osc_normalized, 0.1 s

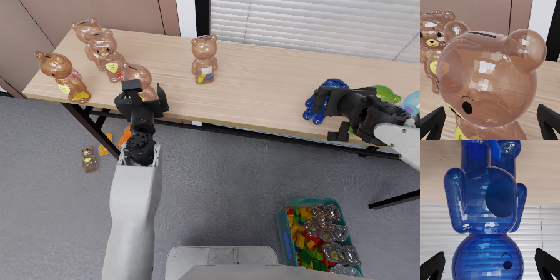R 545 -286 877, 83 -8 -55, 8 100 -3, 89. L 587 255 850, 98 17 -8, 17 -99 1, 89. Base. Camera 159 58 1321, 48 0 -88, 0 -100 0

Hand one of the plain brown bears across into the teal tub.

[-0.050, 0.006, 0.028, 0.000, 0.000, 0.000, -1.00, 0.037, 0.004, 0.009, 0.000, 0.000, 0.000, -0.97, 0.000, 0.000, 0.000]
